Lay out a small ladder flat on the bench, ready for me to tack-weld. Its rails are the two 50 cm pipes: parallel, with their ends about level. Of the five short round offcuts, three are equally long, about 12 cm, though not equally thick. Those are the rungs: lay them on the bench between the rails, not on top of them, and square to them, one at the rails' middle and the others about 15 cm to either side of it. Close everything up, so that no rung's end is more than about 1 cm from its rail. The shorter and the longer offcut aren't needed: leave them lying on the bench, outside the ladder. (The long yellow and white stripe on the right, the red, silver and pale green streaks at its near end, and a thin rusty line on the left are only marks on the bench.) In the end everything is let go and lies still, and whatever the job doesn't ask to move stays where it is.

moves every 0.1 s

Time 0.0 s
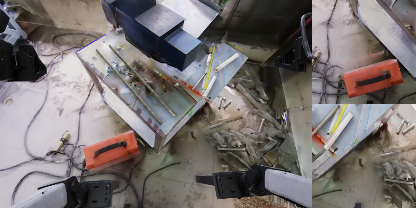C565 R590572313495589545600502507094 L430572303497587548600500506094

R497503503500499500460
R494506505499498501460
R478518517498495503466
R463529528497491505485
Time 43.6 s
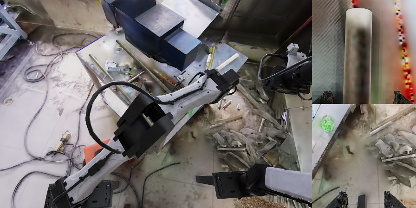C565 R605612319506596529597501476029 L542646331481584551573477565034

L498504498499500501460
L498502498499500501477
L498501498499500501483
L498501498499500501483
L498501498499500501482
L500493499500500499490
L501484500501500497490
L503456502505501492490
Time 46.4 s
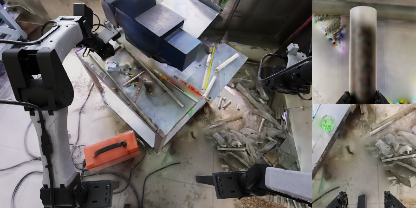C565 R605612319506596529597501476029 L456639380533585540571505429019

L508476499504511498490
L506474504506507497490
L505475506506505497490
L504476507506504497490
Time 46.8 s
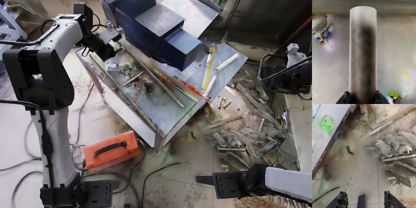C565 R605612319506596529597501476029 L457638379536586537567504426019

L504477507507503497490
L503480507506502497490
L501484505505501498490
L500485505504500499490
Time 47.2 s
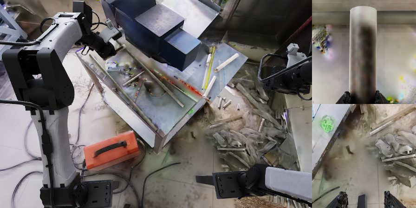C565 R605612319506596529597501476029 L458637379539584537565504424019

L498486505504500500490
L498486505504500500490
L499488504504500500490
L499489503503499500490
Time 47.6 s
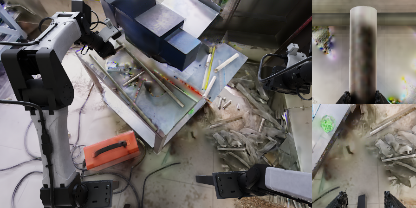C565 R605612319506596529597501476029 L458636380539584538565504424019

L500490503503500501490
L500491502
L500494502
L500497501
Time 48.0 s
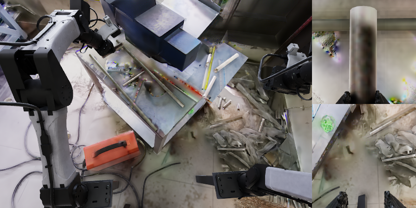C565 R605612319506596529597501476029 L458633380539583540565506424019

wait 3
L500509499498500500490
L500518498497500500490
L500528497495500500490
L500538495492500500490
L500543493491500500490
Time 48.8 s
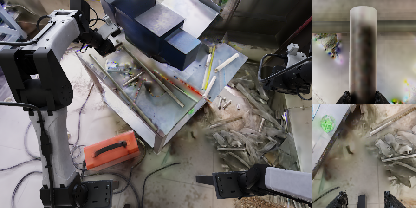C565 R605612319506596529597501476029 L458633381539583541565507424019

L500548492490500500490
L500548492490500500490
L500547492490500500490
L500542492491500500490
